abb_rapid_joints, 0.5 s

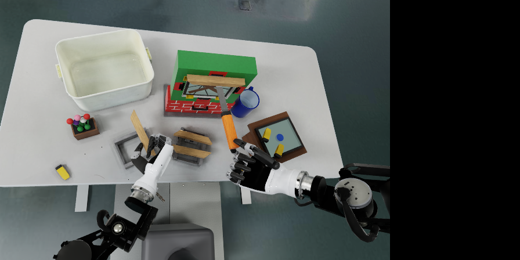R joints 95 -46 -6 128 116 -26 26, 337 -17 260, 86 51 3, 1 4 -100, 17, tips -63 125 174, -72 166 192, -67 123 143, -86 121 132, -107 126 124. L joints -5 28 -38 -116 -131 -29 -4, 369 179 91, 67 42 -61, 48 -88 -7, 18, tips 31 116 190, 33 172 200, 40 128 150, 61 130 141, 82 136 135. Camera 195 170 748, 31 -19 -93, 0 -98 20
T_ROB_R: MoveAbsJ [95.2,-45.6,-6.2,128.5,115.6,-25.6,26.3], vmax, fine, tool0;
T_ROB_R: g_MoveTo 17.5;
T_ROB_R: Set_thumb [-62.9,125.2,173.7];
T_ROB_R: Set_index [-72.4,165.6,191.6];
T_ROB_R: Set_middle [-66.5,122.9,143.1];
T_ROB_R: Set_ring [-86.4,121.2,132.4];
T_ROB_R: Set_little [-107.2,125.8,123.9];
T_ROB_L: MoveAbsJ [-5.3,27.8,-38.0,-116.3,-131.2,-28.9,-4.3], vmax, fine, tool0;
T_ROB_L: g_MoveTo 18.3;
T_ROB_L: Set_thumb [30.9,116.2,190.4];
T_ROB_L: Set_index [33.4,172.2,199.7];
T_ROB_L: Set_middle [39.8,128.4,149.8];
T_ROB_L: Set_ring [60.5,130.2,140.8];
T_ROB_L: Set_little [81.5,135.6,134.6];

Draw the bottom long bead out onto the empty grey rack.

T_ROB_R: MoveAbsJ [98.0,-45.5,-9.3,128.4,115.9,-23.8,25.0], vmax, fine, tool0;
T_ROB_R: g_MoveTo 0.0;
T_ROB_R: Set_thumb [-63.4,124.6,173.9];
T_ROB_R: Set_index [-72.3,164.8,191.5];
T_ROB_L: MoveAbsJ [-1.5,23.6,-39.8,-110.8,-129.0,-24.5,-1.8], vmax, fine, tool0;
T_ROB_L: g_MoveTo 0.0;
T_ROB_L: Set_index [33.4,172.0,199.7];
